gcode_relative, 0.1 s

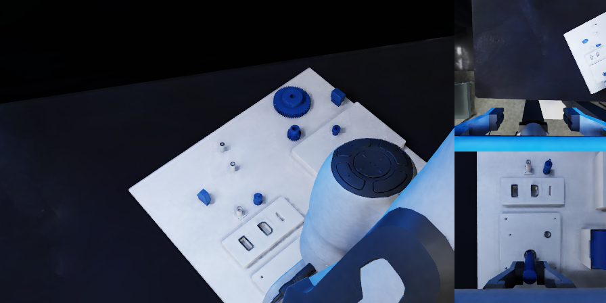R 355 -155 56, 0 0 -100, 45 -89 0, 15. L 321 258 307, -4 0 -100, 0 -100 0, 78. Camera 128 27 750, 54 -13 -83, -23 -97 0

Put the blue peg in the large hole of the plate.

T1 G91 G1 X-0.2 Y0.0 Z-0.9 A0.0 B0.0 C0.0 S0.0
